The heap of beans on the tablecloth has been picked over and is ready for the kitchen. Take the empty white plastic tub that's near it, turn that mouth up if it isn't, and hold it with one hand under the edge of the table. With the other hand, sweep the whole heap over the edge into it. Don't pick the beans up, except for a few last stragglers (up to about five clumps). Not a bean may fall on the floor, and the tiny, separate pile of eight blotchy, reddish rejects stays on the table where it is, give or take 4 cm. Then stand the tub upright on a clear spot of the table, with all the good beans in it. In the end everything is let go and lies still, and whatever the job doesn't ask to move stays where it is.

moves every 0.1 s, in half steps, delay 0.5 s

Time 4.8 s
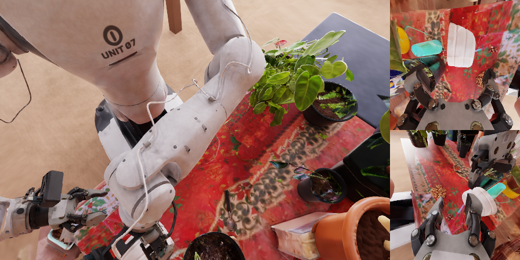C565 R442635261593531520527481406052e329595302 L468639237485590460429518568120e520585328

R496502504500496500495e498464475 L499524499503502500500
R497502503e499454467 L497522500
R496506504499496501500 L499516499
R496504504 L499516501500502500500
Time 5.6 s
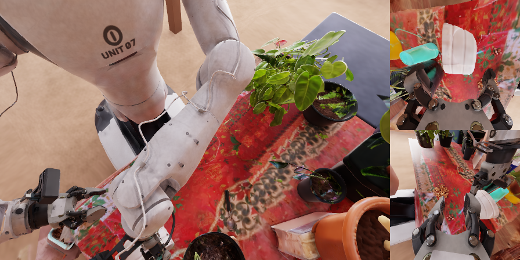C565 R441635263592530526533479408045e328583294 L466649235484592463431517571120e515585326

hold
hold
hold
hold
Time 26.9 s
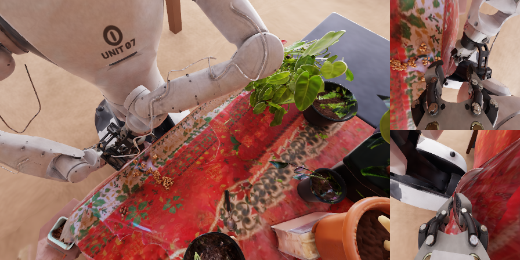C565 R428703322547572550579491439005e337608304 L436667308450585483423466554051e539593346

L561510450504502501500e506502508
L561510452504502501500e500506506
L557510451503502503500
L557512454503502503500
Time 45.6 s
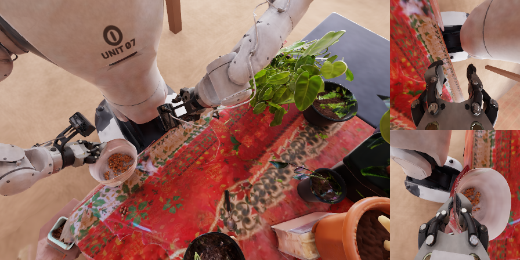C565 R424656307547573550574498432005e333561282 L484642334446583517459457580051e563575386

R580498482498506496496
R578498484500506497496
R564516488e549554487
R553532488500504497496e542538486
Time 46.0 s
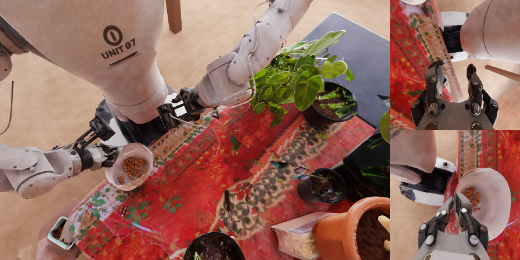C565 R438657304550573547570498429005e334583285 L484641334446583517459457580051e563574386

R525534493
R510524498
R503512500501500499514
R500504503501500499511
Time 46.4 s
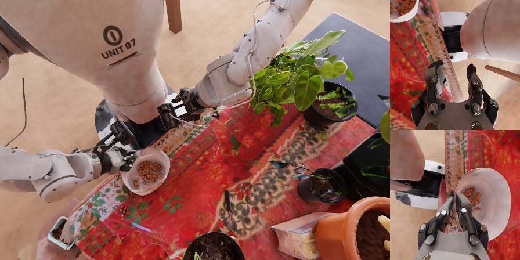C565 R452658301552572545567498426005e342600285 L484641334446583517459457580051e564573385

R499502501500500500508
hold
hold
hold
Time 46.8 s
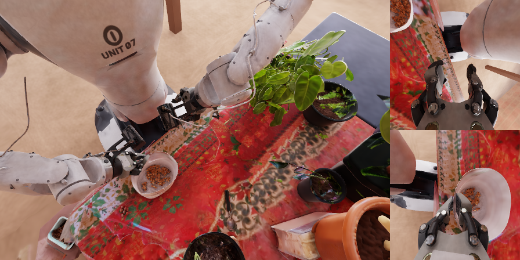C565 R457663300554572544566497425006e347605284 L484642334446583517459457580051e564573385

R500500500500500500525
R500500500500500500525
R500500500500500500516e502486483
Re502482480
R496472496 Le501488496
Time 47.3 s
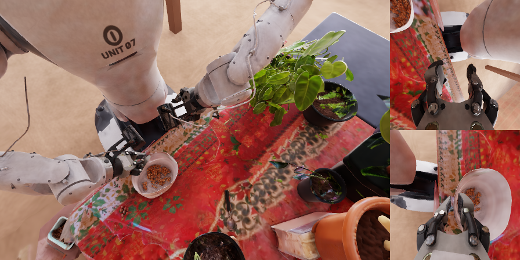C565 R457663300554572544566497425015e347605284 L484642334446583517459457580051e564573385

R494444495 Le501488496
R494428489
R491430486
R492440488
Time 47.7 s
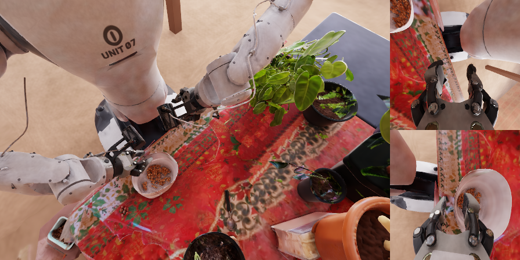C565 R457663300554572544566497425039e347603283 L484642334446583517459457580051e564572385

R492450488
R492458491
R494466492
R495474493
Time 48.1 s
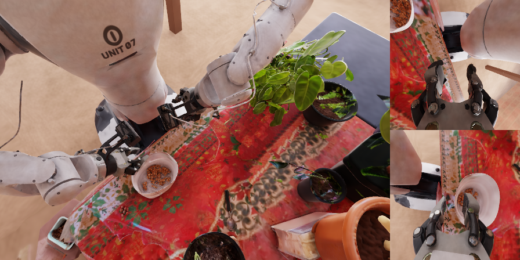C565 R456653299553572545566497425039e345598280 L484641334446583517459457580051e564571385

R497478495e496472489
R497482495e496474489
R498486496
R498486496
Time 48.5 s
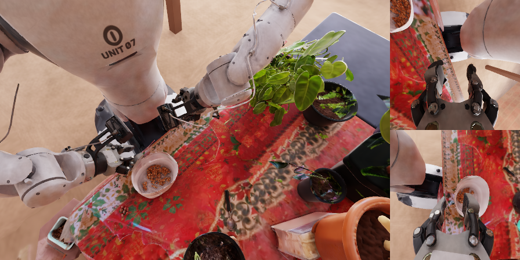C565 R454643298553572545567497425039e343592279 L484642334446583517459457580051e564571385

R497486497
R497486497
R497490497
R499496499
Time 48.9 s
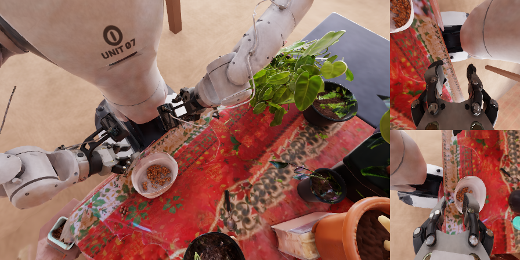C565 R453639297553572544567496426039e342588277 L484642334446583517459457580051e564571385

hold
hold
hold
hold
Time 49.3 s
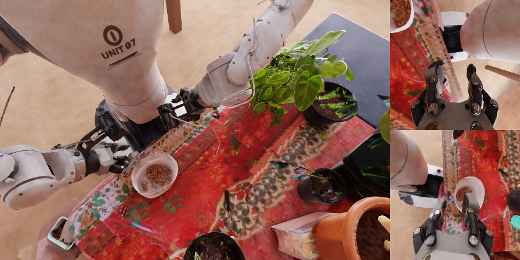C565 R453636296554572544567496425039e341587277 L484642334446583517459457580051e564571385

hold
hold
hold
hold
hold
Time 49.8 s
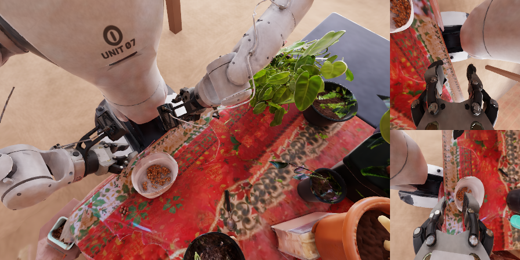C565 R453636296553572544567496425039e341586277 L484642334446583517459457580051e564571385

hold
hold
hold
hold
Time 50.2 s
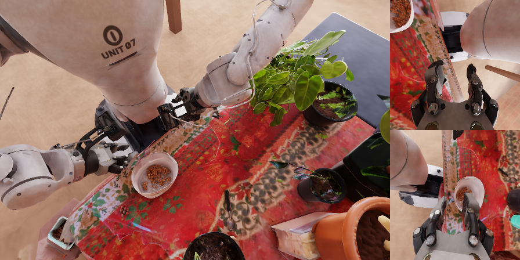C565 R453636296554572544566497425039e341586277 L484642334446583517459457580051e564571385

done
